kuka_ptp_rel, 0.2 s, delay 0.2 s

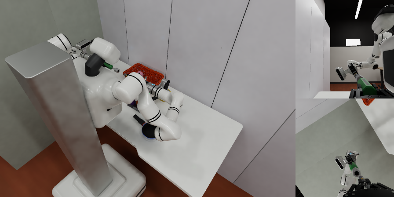R joints 7 96 -104 -92 -53 -73 207, 221 6 319, -1 100 -1, -51 -2 -86, 12. L joints -16 -75 -43 -40 6 -113 135, 218 194 324, 1 -99 11, -100 -1 -1, 28. Camera -392 -618 1027, 55 43 -72, 62 -79 0

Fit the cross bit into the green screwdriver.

R: PTP_REL {A1 -0.93, A2 1.32, A3 -1.25, A4 -2.65, A5 -1.93, A6 3.09, A7 1.09}
R: GRIP(0.0)
L: PTP_REL {A1 -0.03, A2 0.02, A3 0.10, A4 0.00, A5 -0.07, A6 0.01, A7 0.06}
L: GRIP(0.5)
